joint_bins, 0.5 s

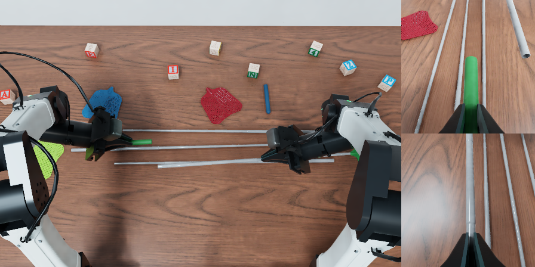R joints -8 108 64 -62 -53 -111, 289 -158 103, -5 82 -57, 100 7 1, 7. L joints 11 113 70 -61 57 107, 329 180 109, 6 -84 -54, -100 -6 -2, 12. Camera 3 -16 893, 41 2 -91, 1 -100 -2

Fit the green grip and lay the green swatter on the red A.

128 128 128 128 128 128 3 131 115 105 126 125 134 21
